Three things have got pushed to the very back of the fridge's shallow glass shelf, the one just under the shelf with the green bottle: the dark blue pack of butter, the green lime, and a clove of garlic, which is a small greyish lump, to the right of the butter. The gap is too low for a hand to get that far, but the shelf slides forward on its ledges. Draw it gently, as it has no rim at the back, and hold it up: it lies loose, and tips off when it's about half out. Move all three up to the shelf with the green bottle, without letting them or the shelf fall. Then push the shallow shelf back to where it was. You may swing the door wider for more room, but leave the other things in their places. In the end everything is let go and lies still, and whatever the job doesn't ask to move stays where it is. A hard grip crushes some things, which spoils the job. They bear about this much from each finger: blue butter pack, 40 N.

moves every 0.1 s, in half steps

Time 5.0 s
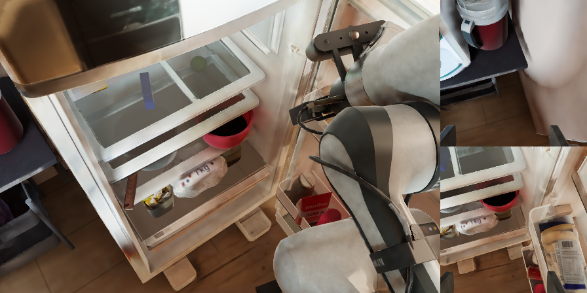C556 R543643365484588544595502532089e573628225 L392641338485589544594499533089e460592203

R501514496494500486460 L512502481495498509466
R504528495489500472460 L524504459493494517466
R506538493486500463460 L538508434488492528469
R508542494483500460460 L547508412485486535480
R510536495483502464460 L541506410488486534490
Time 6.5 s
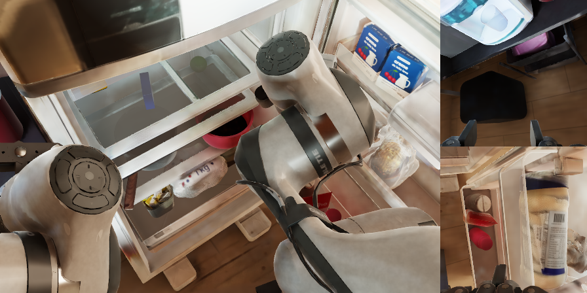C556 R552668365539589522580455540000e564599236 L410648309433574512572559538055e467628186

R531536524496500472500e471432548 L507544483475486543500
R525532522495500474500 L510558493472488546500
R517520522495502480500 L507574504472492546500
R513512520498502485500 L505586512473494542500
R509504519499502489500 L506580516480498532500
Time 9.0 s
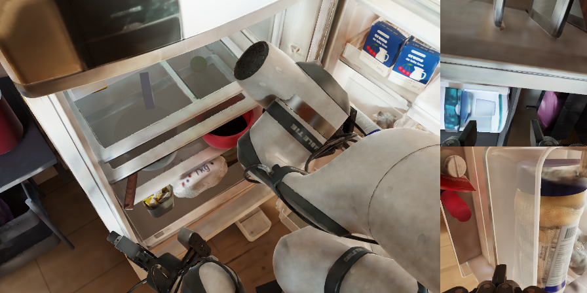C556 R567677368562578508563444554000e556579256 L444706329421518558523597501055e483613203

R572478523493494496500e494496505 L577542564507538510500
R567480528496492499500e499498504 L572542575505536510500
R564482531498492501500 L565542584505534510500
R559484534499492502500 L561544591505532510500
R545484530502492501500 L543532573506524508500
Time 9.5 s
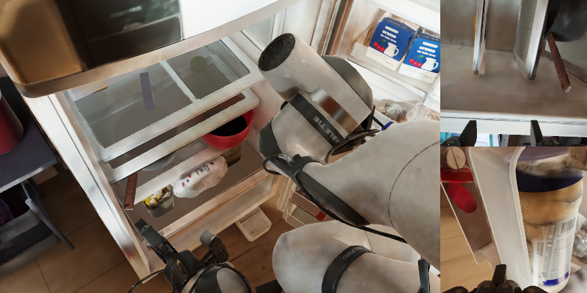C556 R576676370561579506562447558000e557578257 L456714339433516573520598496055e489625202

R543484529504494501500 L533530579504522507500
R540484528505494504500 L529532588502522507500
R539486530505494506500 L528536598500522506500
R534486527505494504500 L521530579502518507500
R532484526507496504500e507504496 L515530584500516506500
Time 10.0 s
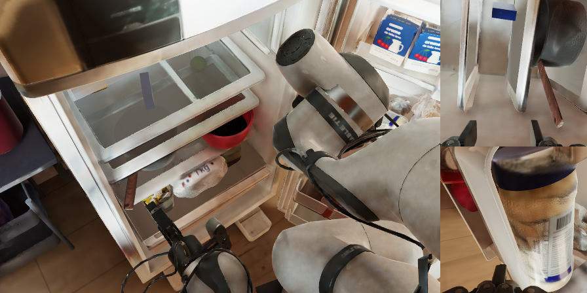C556 R581676372560580507563448558000e556578257 L459719352441516579518598493055e496639207

R532482526508496502500e510504495 L515532590498516506500
R532482526507496504500 L516534601496516505500
R524482526508496502500 L513526583498514506500
R522480525508496502500 L511524589496512507500
R520480525508498502500 L512522595494512507500e540564576
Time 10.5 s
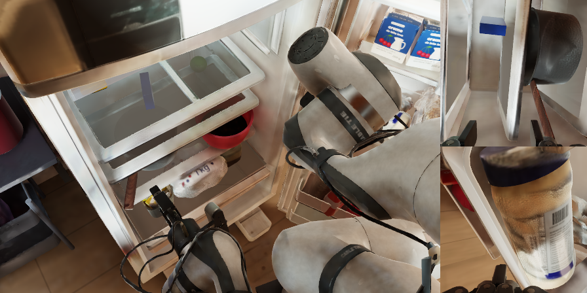C556 R584677373558581508564448557000e557578257 L459724365445518582516598490055e503650216

R520480525508498502500 L512522601490512505500e541560587
R519480522508498502500 L510518586493508502500
R519480522508498502500e508504494 L506518581494506500500
R517478522506496500500e510504495 L506516571493506502500
R515478521506496500500 L508514565491506502500
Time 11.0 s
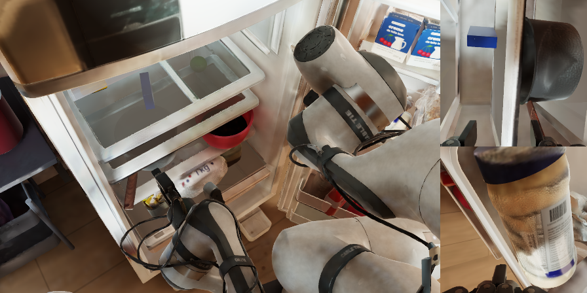C556 R585677373557582508566449555000e558578257 L458726378447522582516597484055e509655228

R512478522506496500500 L508512559493506502500e518516559
R508478523506496500500 L509510548493506502500
R508478521506496500500 L507508540495504503500
R506480521506494500500 L507510533496502499500
R503480520506494500500 L506510529
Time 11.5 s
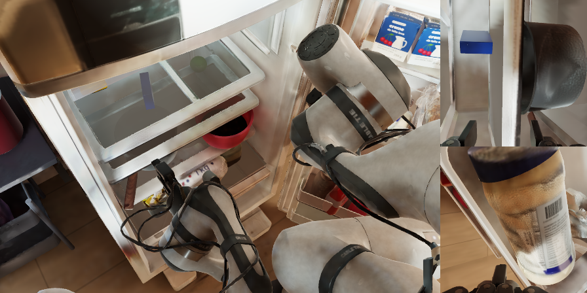C556 R586676374557582508566449555000e558578257 L457727385447524581515597481055e512656236

R501482519504494499500e518504497 L504510528496502499500
R499484516504496499500e520504497 L504508528494502498500
R498486514 L504508530494502500500
R497486512 L505508524496504501500
R497488510 L507508519
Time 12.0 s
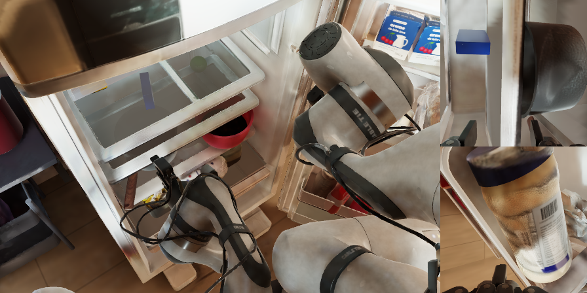C556 R587675375557582510565448555000e560579256 L456728388446526580517596479055e513655241

R498492508 L509506513
R499494504 L511504512
R499496502 L512504510
R498498501 L509502511
L505500510
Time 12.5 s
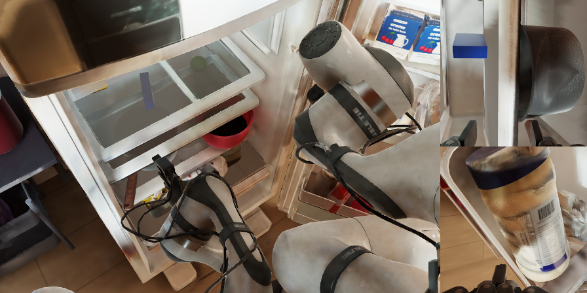C556 R587674376557581511565447555000e560579256 L458729389447527580516596478055e513656241

L502500507
L499500504
hold
hold
hold
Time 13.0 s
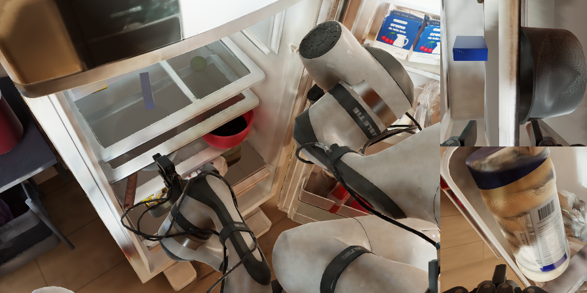C556 R587674376557581511565447555000e560579256 L457729390448527581515596478055e513657242

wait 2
R496492493503506505500 L498502501
R492484485505510510500 L496502505
R485476473511522520500 L492506512
R478468460513532527500 L489508518
R457474454518538532500 L484510525
R435486450520542533500e529560436 L481510528
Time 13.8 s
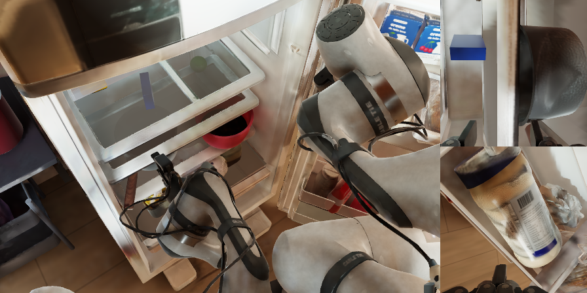C556 R584668375549586513576451542000e562584250 L456730391447527580516596478055e513658244

R413502456521538529500e534554449 L483510528
R398514464520534525500 L486510527e501518532
R395524467517530520500 L489508524e500514527
R397538474516530517500 L491508522
R402546480518530516500 L494506521
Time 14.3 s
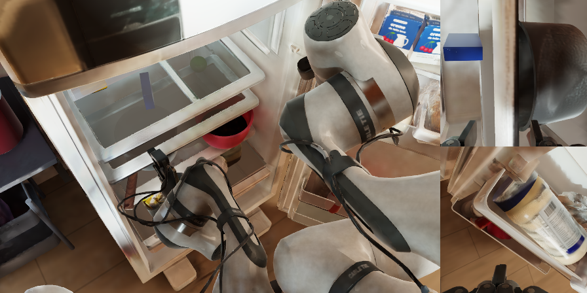C556 R568666374538590520588458521000e567590245 L453731396447527580514596477055e513661250

R404552486519528514500 L492506521
R406556502521526513500 L492506519
R409560511524526511500 L492506519
R414562515522526511500e489462538 L493506517
R419564522522526511500e478448554 L494504515
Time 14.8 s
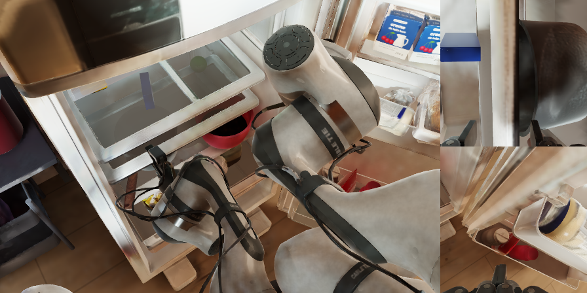C556 R551670380535588532592462503000e566587247 L451732398447528580514596476055e513663253

R421566529520524510500 L496504513
R425564536521524508500 L496504513
R437564546521522506500 L497504512
R446562555522522504500 L497502510
R456558564522522502500 L498502508
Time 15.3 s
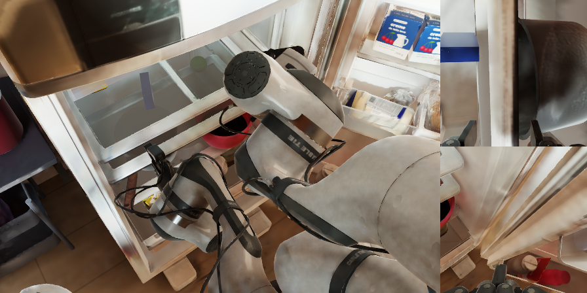C556 R537675388533583545594469490000e560579256 L450733400447527580514596476055e513665254

R465558571521520500500 L500500506
R469560578517518499500 L503500505e500498506
R470562581515516498500 L503500505
R474568582513514498500 L503500505
R476574583512510495500
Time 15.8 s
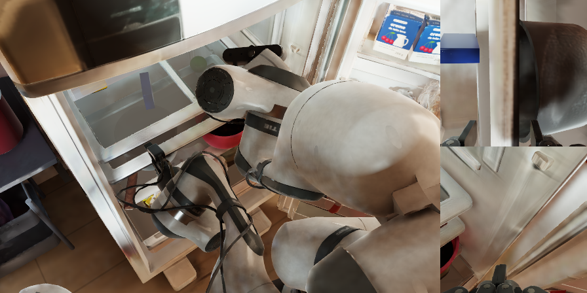C556 R530680406538572558592468478000e541570276 L450733401448527581515596477055e513665255

R476578583510508495500e458468679
R487592571509496496540e487474680
R498602562508488500540
R511604547506486502540
R509608526505482506540 L500498500500500500460
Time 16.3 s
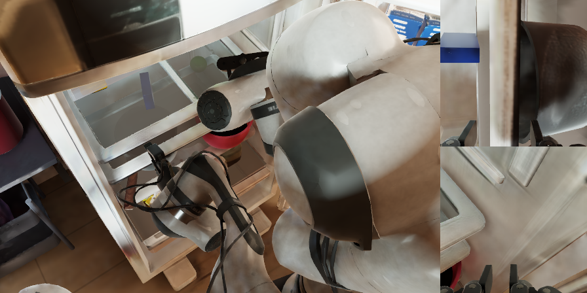C556 R529692419535564568593465485026e537566301 L450733401448527581516596478054e513665256

R504602507504478507540 L500498500500500500460
R499594496504478507540 L500498500500500500460
R498570491502488507540 L501498498500500500460
R496558491505490510540 L501500498500500500469
R494548492507490510532 L499500498500500500474
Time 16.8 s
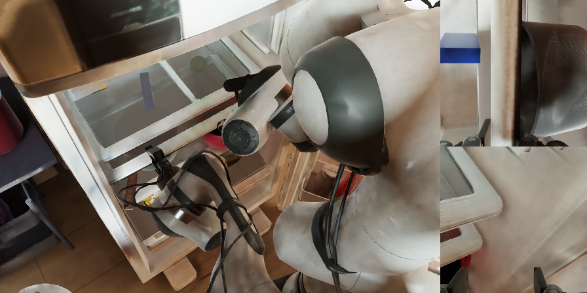C556 R529704420523563575595468499071e543567317 L450733401448527581516596478027e513665256

R495544490509490511523 L499500498500500500474e503488505
R498544485508492509514 L499500498500500500474e502486507
R501542482506494508505
R504538478504498507500
R506536479505498510500
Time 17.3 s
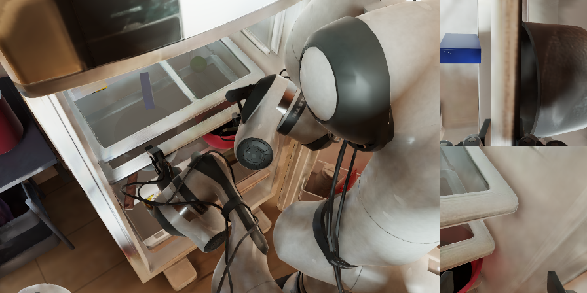C556 R527709421513559579595471506089e545568323 L450733401448527581516596478027e513664256

R508534481509496511500
R508534481511496514500
R511530478507500510500
R511526478504504509500
R511520478500506506500
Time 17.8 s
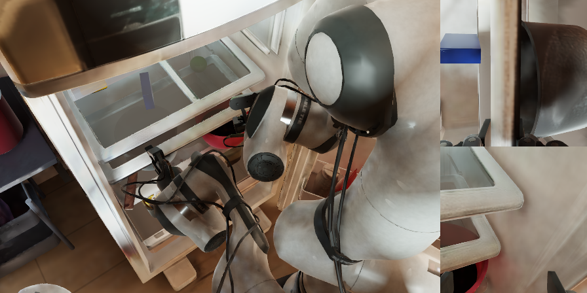C556 R527712422507555583596474509089e547569327 L450733401448527581515596478027e513664256

R510514480501506504500
R510512480499506504500
R510512480499506504500
R510512480
R508508486
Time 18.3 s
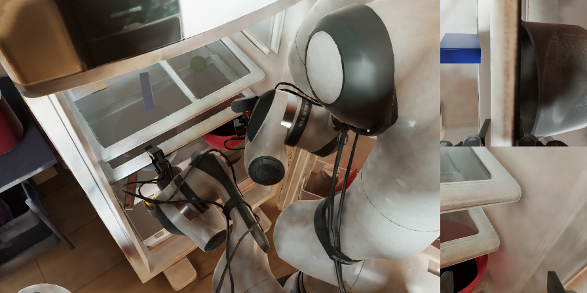C556 R527713420508556583597475507089e547569327 L450733401448527581515596478027e513663257

R504504493
hold
hold
hold
hold
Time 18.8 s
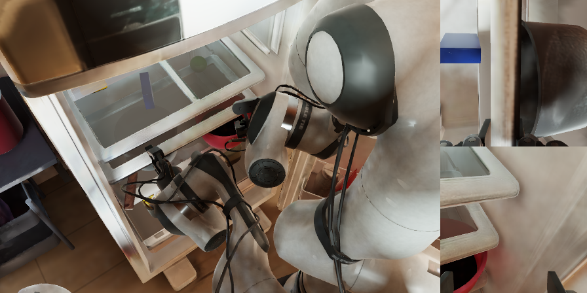C556 R528713419508556583597476507089e547569327 L450733401448527581516596478027e513663257

hold
hold
Re513502504
Re535502510
Re560506516
R507504498e583510522
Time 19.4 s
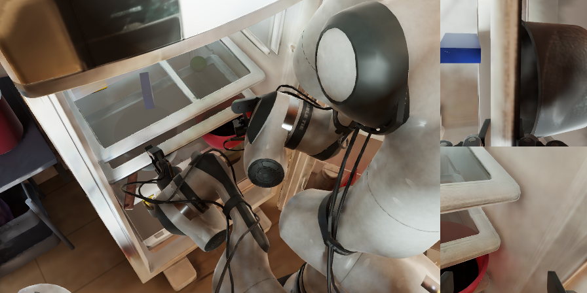C556 R527712419508555583597477506089e550569327 L450733401448527581516596478027e513663257

R506506500e600516527
R498504499e611522528
R493500502
R489498503
R491494502
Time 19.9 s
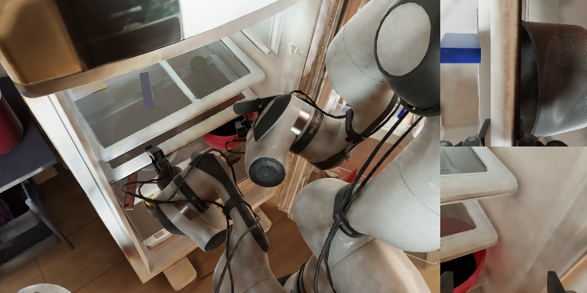C556 R528714419509557582597477506089e566572332 L450733401448527581516596478027e513663257

R495492503
R499492502
R504494501
R506496500
R508496500
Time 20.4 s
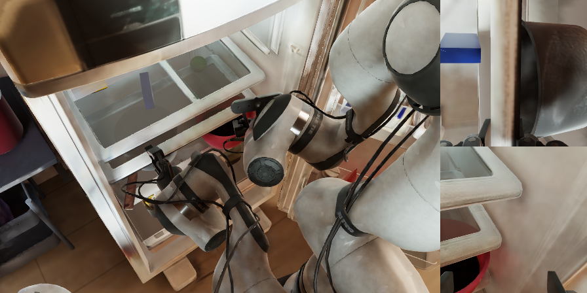C556 R527714419508556582597477507089e568573332 L450733401448527581516596478027e513663257

R508498500
R507498498
hold
hold
hold
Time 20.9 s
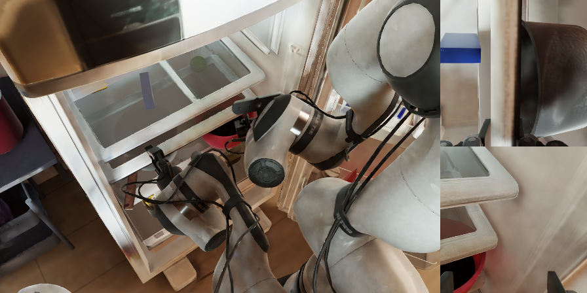C556 R528713419509555583596475507089e566572332 L450733401448527581516596478027e513663257

hold
hold
hold
R496502499499500502477 L502500494501500496490
R496502499499500502477 L505500491504500495490
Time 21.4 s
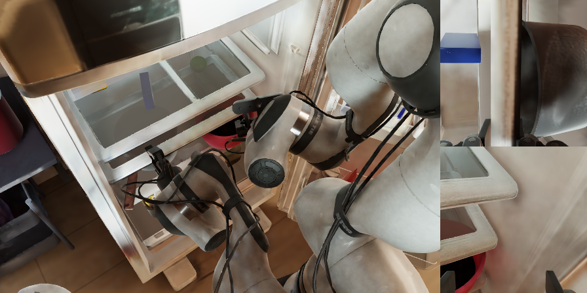C556 R528713419509555583597475506082e566572331 L450733401448527581516596478027e513663256

R496502499499500502480 L512498481505502491490
R498502499499498502490 L519498472507504490490
R498502501 L529498458508508488490
R498500501 L539496447508512488490
Re490498499 L548496437508516488490
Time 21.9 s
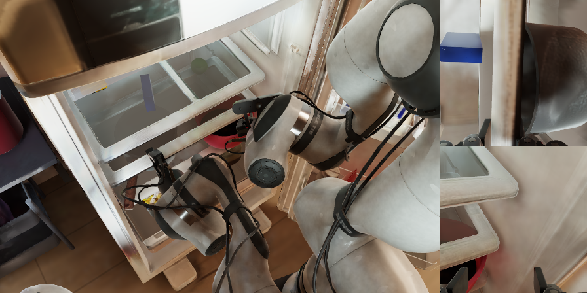C556 R528713419509556583597476506066e566572331 L451733399448527581518596480027e513663254

R500500500500500500500 L500500500500500500490
R500500500 L500500500
L495500509
L495500511
L495500511
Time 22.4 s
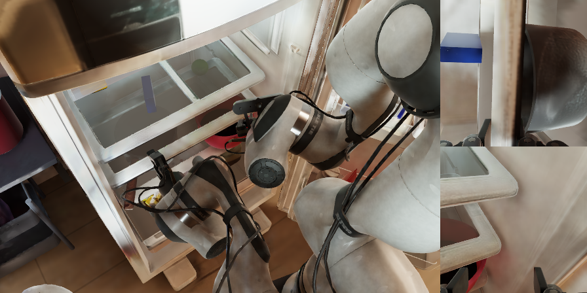C556 R528713419508556582597476506066e565572331 L452733397449527581518596479027e513663252

Re502500501 L495500511
R490500499505502506500 L501498504502502499490
R482502497511504514500e513510520 L509498496504504495490
R467500492518510524500 L517498490506506493490
R471502493517508520500e527522535 L517498490506506493490e492524471
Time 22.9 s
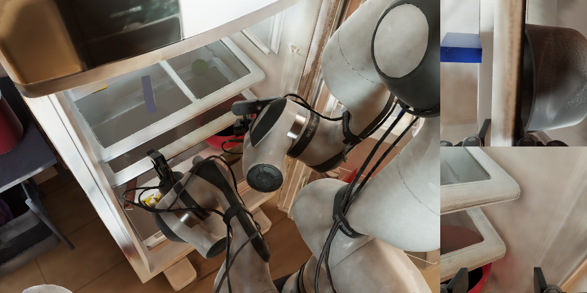C556 R526713418507553585598482503066e565572332 L452733397449527581518596479027e513663252

R477504493511506514500e531520530 L517498490506506493490e491526468
R488506497504504507500e531518524 L517498490506506493490e491528468
R496504501503502505500e530514517 L517498490506506493490e489530466
Re529514515 L517498492506506495490e489532466
R484502497510508515500 L525496486506510493490
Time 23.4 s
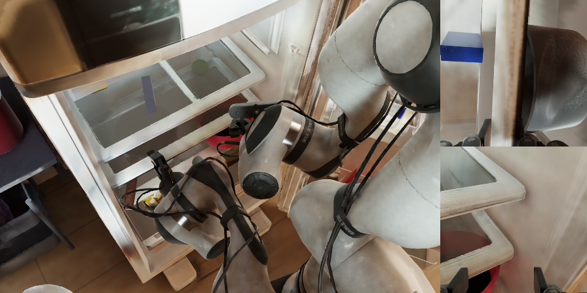C556 R523713418506550586599487500066e566573335 L452733397449527582520596481027e513664251

R483502495508506515500e539526532 L523496486504510495490e487532459
R484506491505504512500e533522529 L522496488503510497490e488528463
R490506493503502505500e524516517 L520498489501508498490e491522468
R496504499e513510512 L519498493501508498490e491520472
Re507506506 L518498495500508500490e491520474
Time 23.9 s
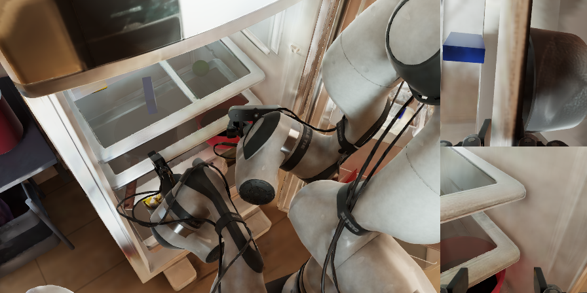C556 R522713417506548588600492497066e570576338 L453733396450527583522596482027e512666248

R474496488507504512500 L530498475502512499490
R474496488507504512500e515516519 L530498475502512499490e487520452
R478498489505504510500e514514517 L530498477500512500490e487520452
R488500492503502505500e512510510 L526498483500510500490e488518461
R497500497e509506505 L522498490500508500490e488518469
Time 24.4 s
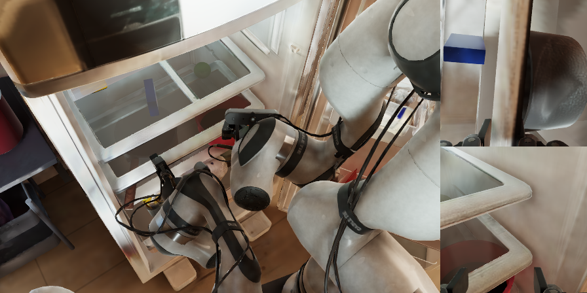C556 R518713416505545589600498496066e571578341 L454733394451526583522596482027e511667244

Re506502502 L519498493500508500490e491518474
Re502500499 L518498495500508500490e490518478
R478496489507506512500 L532498476502512501490
R479496487507506512500e515518521 L532498476502512501490e484516454
R479498487503504511500e513516518 L530498477502512501490e486516456
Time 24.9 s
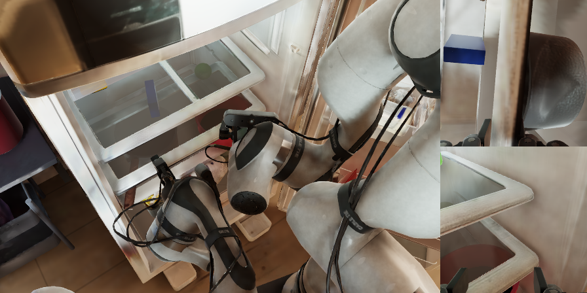C556 R517712415505543590600501494066e572579342 L455733393452526584522596482027e511668243

R490502493500502506500e511510512 L526498483502510501490e486516463
Re507506504 L522496490502510501490e488516471
R475492484502502507500 L530496477502512499490
R477492485502502507500e510510509 L529498479502512501490e485516458
R479494486e508508509 L528498481502510499490e485516460
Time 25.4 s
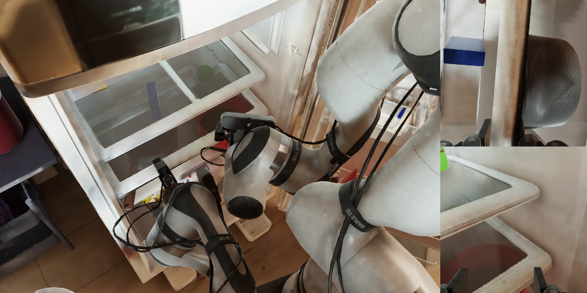C556 R513712413503542591600506494066e574581345 L457733391454526585522596482027e510669239

R490498491e507506506 L525498485502510499490e485516464
R471492479500504508500 L532496476502512499490
R472492481500504506500e507512512 L529496479502512501490e483514458
R478492483e505510510 L528496481502510501490e482514461
R488496490e505506506 L525496486500510500490e485514466
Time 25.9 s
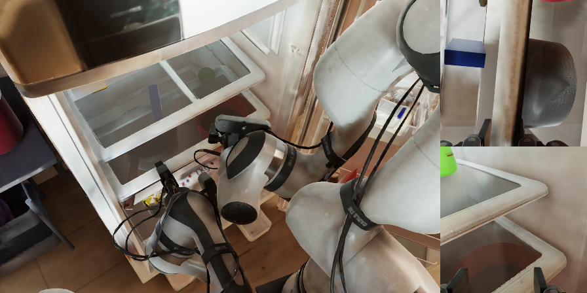C556 R509711411502541591599510493066e575583347 L459733388456526586522596482027e508670235

R497498495e504502501 L522496490499508502490e487514473
R478492483500504506500 L529498479502510501490
R480492484e507512512 L529498479502510501490e482512461
R455488470500498506500e511520518 L539498466502514501490
R466492475e512516516 L536498471502512501490e479508450
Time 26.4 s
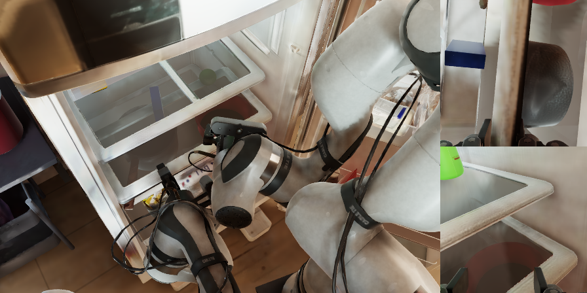C556 R505709408501540591599514493066e576585348 L460733386457526587523596482027e507671232

R476496483e509512511 L532498476502512501490e481508457
R466494475497498503500 L536496469502512501490
R472494481 L533496474502510501490
R477494485e506510508 L529496479502510501490
R490496493e507506504 L526496483502508499490
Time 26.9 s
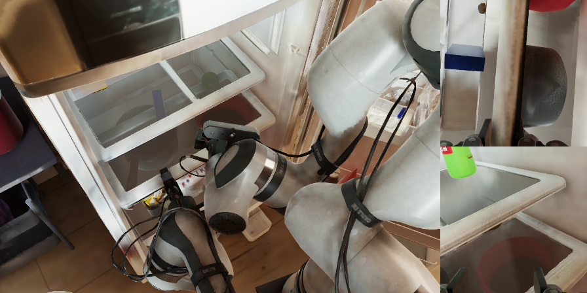C556 R500709405498541591598517494066e577587351 L462733383460526588521596481027e505671228

R497498497 L522496488502506499490
L522496490502506499490
L521496492502506499490
L521494492502506499490
L521496492502506499490
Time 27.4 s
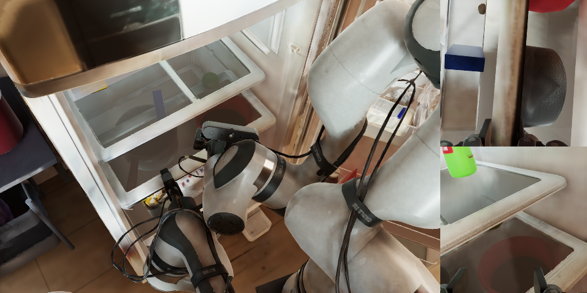C556 R500709404499541591598516494066e577587351 L462733383460526588521596481026e505671228

L521496492502506499490
L521494492502506499490
L521494492502506499490
L521494492502506499490
L527492487502508499490
Re512506501 L527492487502508499490e487502473
Re518512503 L534490485503508497490
